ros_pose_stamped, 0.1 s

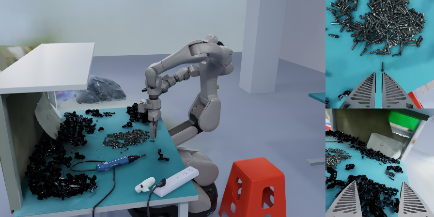R 352 -256 154, 91 1 -41, 14 -95 28, 119. L 460 207 44, 0 1 -100, -65 -76 -1, 17. Camera 987 1732 810, -34 -88 -34, -93 36 0
right_pose: {position: {x: 0.3520, y: -0.2563, z: 0.1543}, orientation: {x: 0.828, y: 0.134, z: 0.538, w: 0.080}}
right_gripper: {position: 0.1190}
left_pose: {position: {x: 0.4599, y: 0.2072, z: 0.0444}, orientation: {x: -0.938, y: 0.346, z: 0.000, w: 0.003}}
left_gripper: {position: 0.0170}

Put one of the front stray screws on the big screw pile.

left_pose: {position: {x: 0.4612, y: 0.1990, z: 0.0440}, orientation: {x: -0.937, y: 0.349, z: -0.001, w: -0.001}}
left_gripper: {position: 0.0186}
